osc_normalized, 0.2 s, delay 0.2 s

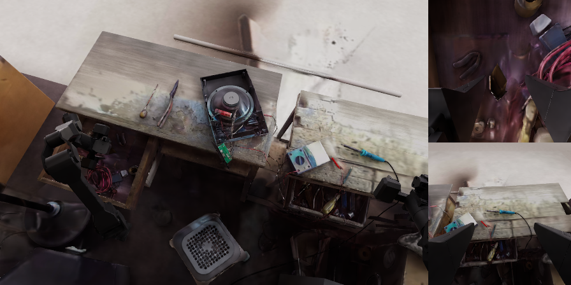R 354 -403 300, 79 0 -62, -1 -100 -1, 86. L 277 625 -48, 18 -18 -97, -98 -3 -18, 56. Camera -11 41 1062, 39 12 -91, 31 -95 0

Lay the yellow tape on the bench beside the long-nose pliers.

[0.000, 0.000, 0.000, 0.000, 0.000, 0.000, -1.00, -0.085, -0.245, -0.002, -0.042, 0.039, 0.019, -0.35]
